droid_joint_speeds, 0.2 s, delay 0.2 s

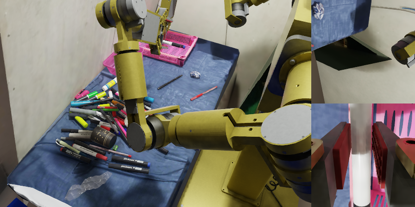R joints -45 93 -118 83 31 -111 -143, 558 -244 105, 8 26 -96, 3 -97 -26, 17. L joints -142 -96 125 -93 -70 92 -71, 436 -23 307, -13 -79 -60, 9 -61 79, 82. Camera 119 747 865, 29 -61 -74, -91 -43 0

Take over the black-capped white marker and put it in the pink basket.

[-0.01, -0.03, -0.05, -0.02, -0.11, -0.02, -0.06, 0.96, 0.00, 0.00, 0.00, 0.00, 0.00, 0.00, 0.00, 0.00]
